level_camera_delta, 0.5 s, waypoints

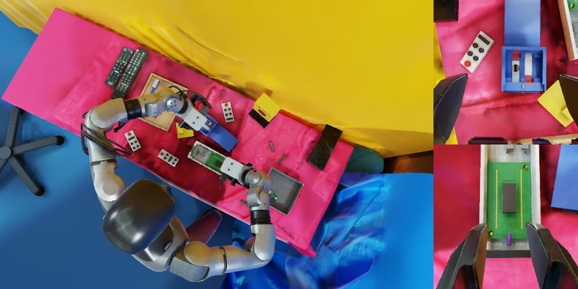R 45 1070 61, -50 83 26, 48 2 88, 32. L -51 1022 232, 52 84 -14, -63 27 -73, 81. Camera 1131, 0 99 14, 100 0 0

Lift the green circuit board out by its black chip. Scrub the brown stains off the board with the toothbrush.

R494495506500500497499 L500481500500500499501
